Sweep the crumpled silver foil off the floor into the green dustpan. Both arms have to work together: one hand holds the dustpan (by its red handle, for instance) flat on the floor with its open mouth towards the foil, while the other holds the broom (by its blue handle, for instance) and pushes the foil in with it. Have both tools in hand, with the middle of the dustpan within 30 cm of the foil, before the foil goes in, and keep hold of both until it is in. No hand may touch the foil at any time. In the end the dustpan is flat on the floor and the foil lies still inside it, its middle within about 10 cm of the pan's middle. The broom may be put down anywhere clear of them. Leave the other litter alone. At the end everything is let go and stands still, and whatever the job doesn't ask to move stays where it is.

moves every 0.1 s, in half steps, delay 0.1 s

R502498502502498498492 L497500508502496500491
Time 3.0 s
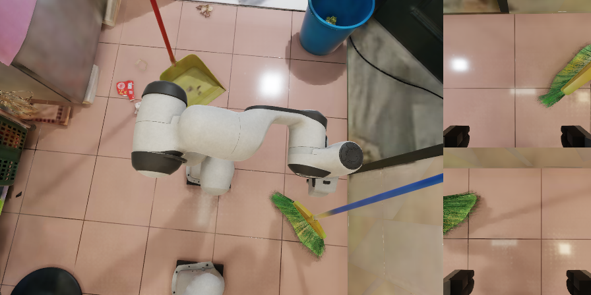C578 R569728154500600501490501401079e453643164 L579730278498600501490501400078e467642287

R502498504502496498492 L495502514506492502491
R505496512506492494500 L487502533512484505500
R507494517509490491500 L485502545518476505500
R510490525511486487500 L477502564526464506500
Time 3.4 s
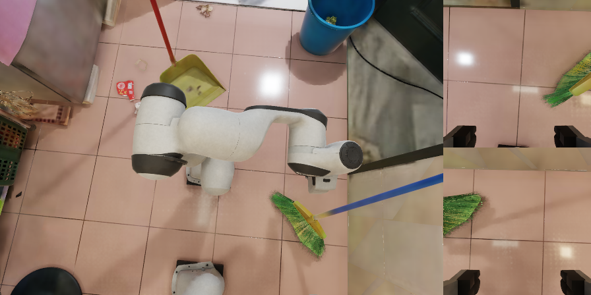C578 R570727156504600504495505400069e452644162 L576731284495600508502508400067e467642285

R512488527513480485500 L470504576529458508500
R514488533515480485500 L466504582531456510500
R514490529515480485500 L466502582529454508500
R514490531515480487500 L464500580529454508500
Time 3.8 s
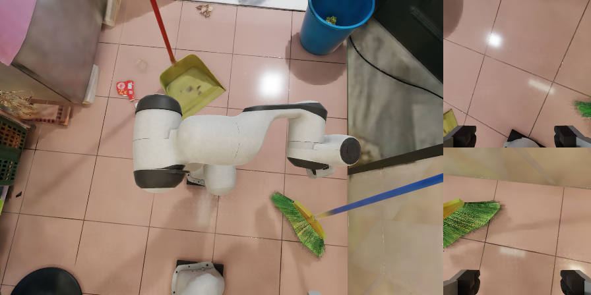C578 R573725162513598515510514401069e450645157 L569731300483595526534530411067e467643278

R514490533517480487500 L462502579529456508500
R514488533517480487500 L460500579529456508500
R516488531515480487500 L460500577530454506500
R516488533515480487500 L456498577528454506500
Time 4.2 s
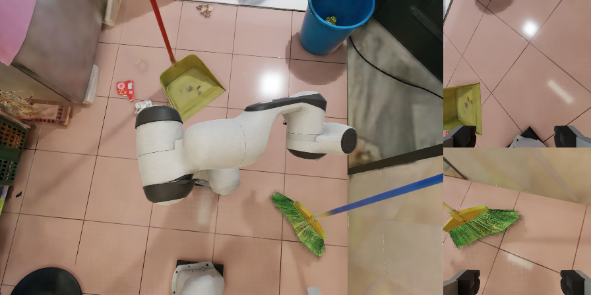C578 R576722168518594528527523406069e450645152 L560731316467587536559549436067e471642272

R515488535515480489500 L454498577527456508500
R517488535515478489500 L452496577529456510500
R520488534515478489500 L452496575529456510500
R521490536515480491500 L450496574529454508500
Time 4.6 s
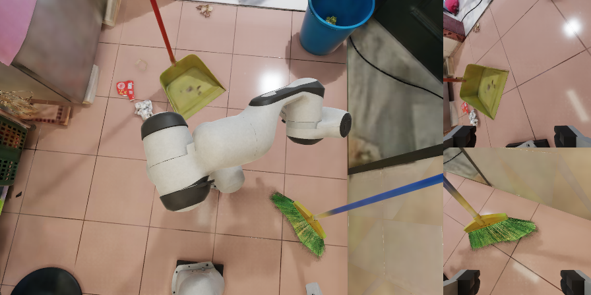C578 R579719176521589541543529415069e453645145 L550731331449576539572563470067e479640269

R519490536515480491500 L448496576529454508500
R521488538515480491500 L444496576529456512500
R521488536515480491500 L444496574527456512500
R521490538513480493500 L442496574527456512500
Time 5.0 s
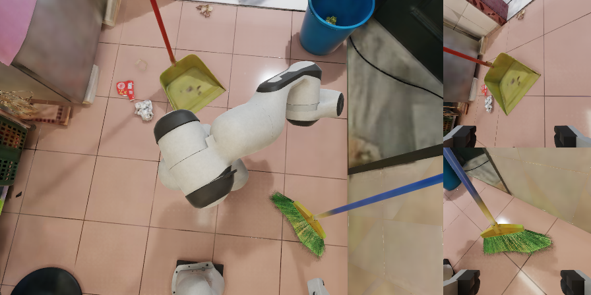C578 R583717183519583553557534426069e459644140 L538730346431564534570571510067e489638272

R523490540513480493500 L438494576529456512500
R523490540513478491500 L436496573529456514500
R523490540515478491500 L436498573527456514500
R523490542513480493500 L432498573527456516500
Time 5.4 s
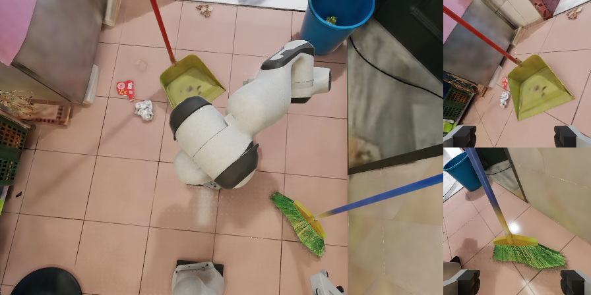C578 R587715192515576563570536439069e467642137 L524730361416551520554570547067e499636282

R525492544512480495500 L428498575527456516500
R527492544510480495500 L426500573527456516500
R527492544511480493500 L426498575527456516500
R527492546511480493500 L422500574527456518500
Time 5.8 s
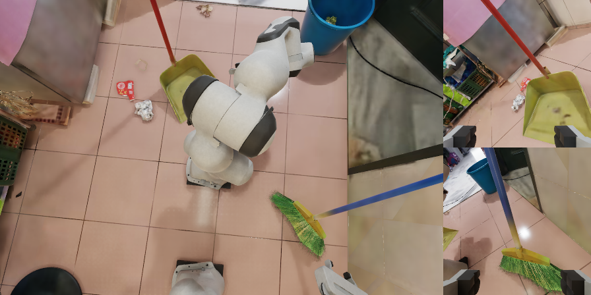C578 R591713201509571570580536453069e477640137 L508730376408538499525562574067e507638298

R526492548510480495500 L422502574527456518500
R528494548508480495500 L418504572527458518500
R530494550509480493500 L416504574529458520500
R530496552509480493500 L414506572528460522500
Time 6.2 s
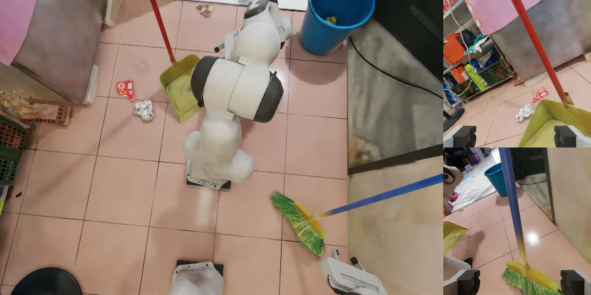C578 R596712212501566575588535468069e487638142 L490731391407528476491545589067e511644316

R532498551507480492500 L414508574528460522500
R532498553505480492500 L412510572530462524500
R532496555505480492500 L411510569532464524500
R528500548504484494500 L419514560528470524500
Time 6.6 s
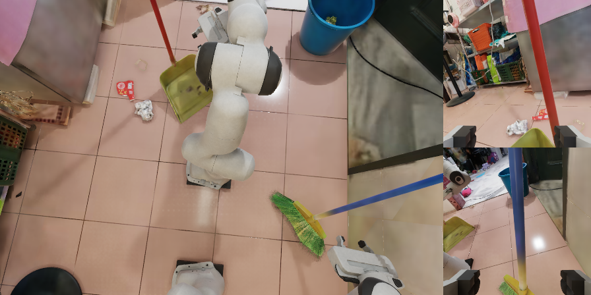C578 R602711223494563577594530483069e497637151 L471733406413520456460519589067e512653333

R527500542504486494500 L432514553524474524500
R518500527504490496500 L457508537517482517500
R513498517502494498500 L474506524509490511500
R506500504 L493500508504496504500
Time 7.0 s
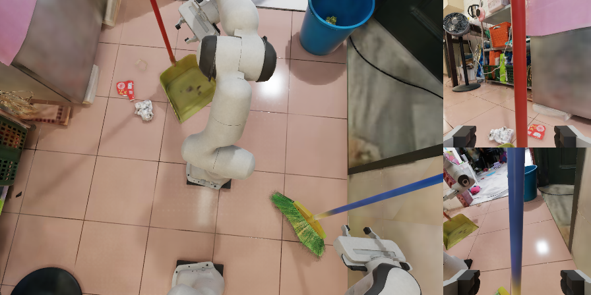C578 R606711229490562578596528490069e502637159 L460735414417515447447502585067e512662343

hold
hold
hold
hold
R497510514500500500476 L488504495500500500476
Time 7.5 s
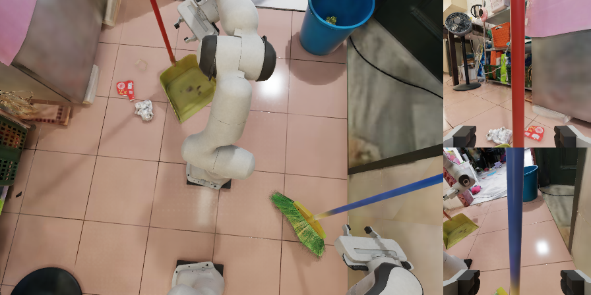C578 R606711229490562578596528491069e503638160 L460735414417515447446501584067e512663344

R494520524500498500476 L477508488500498500476
R491536543498498500488 L456512475500500500488
R492542554498500500509 L444512468502500500509
R492540554 L448510466
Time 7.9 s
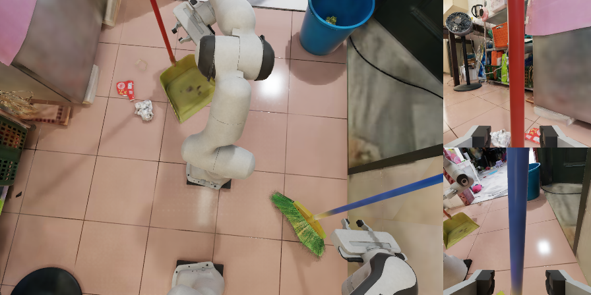C578 R604717237488562577596528492044e505638164 L452737410418515445445501583043e510662343

R495536546 L456508471
R498522528 L473506482
R499514518 L483504487
R501504508 L492500495
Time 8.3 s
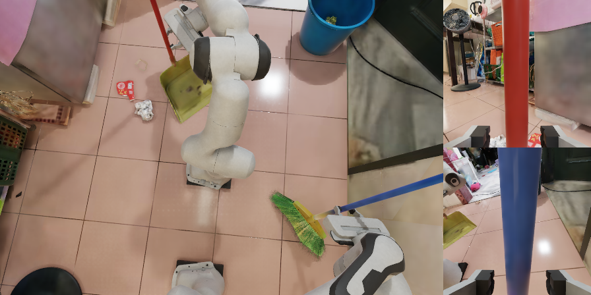C578 R603723244488562577596528492044e507639169 L446739405418515445445501583043e508660341

L496500498
hold
hold
hold
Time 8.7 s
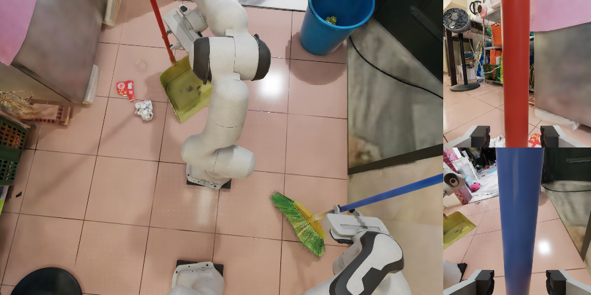C578 R603723244489562577596528492044e507639170 L445739405417515446445501584043e507659341

hold
hold
hold
hold
R500500500500500500460 L500500500500500500460
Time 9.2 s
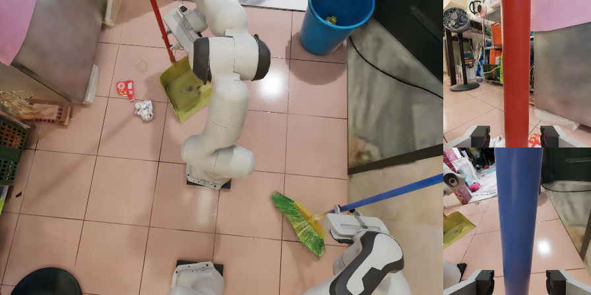C578 R603723244489562577596528491044e507639170 L445739405417515446445501584043e507659341

R500500500500500500460 L500500500500500500460
R500500500500500500474 L500500500500500500473
R502500498500500500482 L500500500500500498481
R500500498500498500482 L500500500500500498481
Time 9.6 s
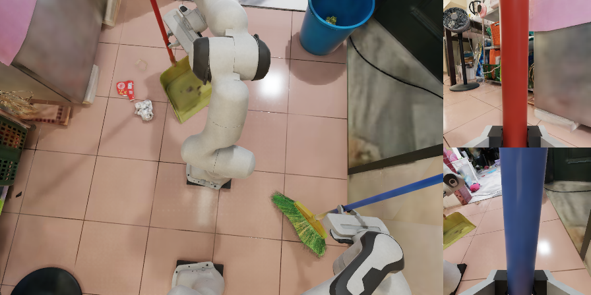C578 R603723244489562578596528491019e507639170 L445739405417515446445501584019e507659341

R500500498500498500482 L500500500500500500481
L502500498
L502498498
hold
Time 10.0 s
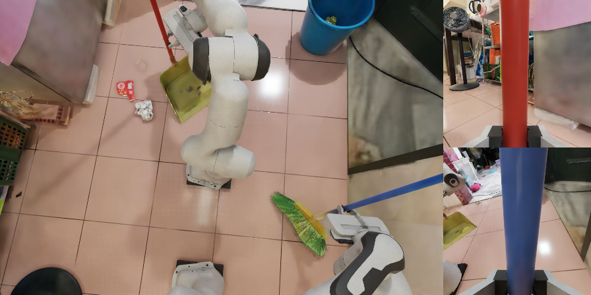C578 R603723244488562577596528492019e507639169 L445739405417516446445501584019e507659340

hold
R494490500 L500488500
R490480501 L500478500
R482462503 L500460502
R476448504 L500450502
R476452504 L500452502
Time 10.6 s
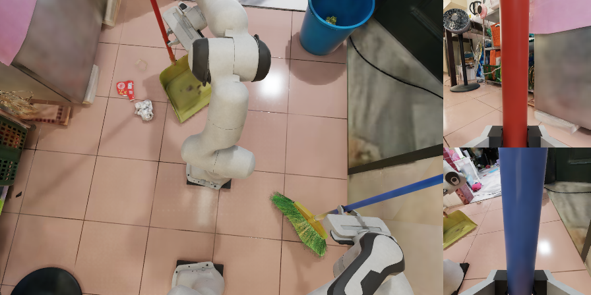C578 R601717244488562577596527493019e505638166 L446732405417516446445501584019e507657339

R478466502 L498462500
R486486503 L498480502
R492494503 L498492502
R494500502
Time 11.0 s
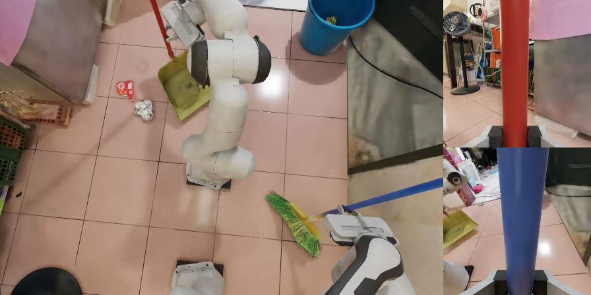C578 R599713244488562577596527492019e502637162 L445728405417516446445501584019e507655336

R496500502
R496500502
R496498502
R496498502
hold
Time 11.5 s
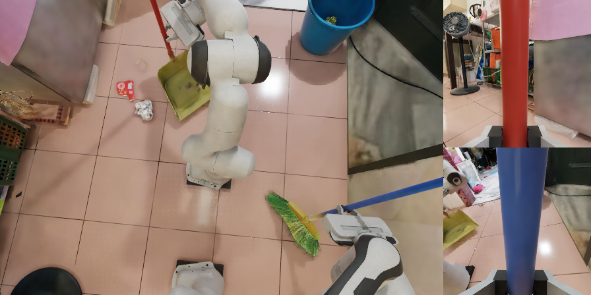C578 R598713244488562577596528492019e502637162 L445728405417515446445501584019e507655336

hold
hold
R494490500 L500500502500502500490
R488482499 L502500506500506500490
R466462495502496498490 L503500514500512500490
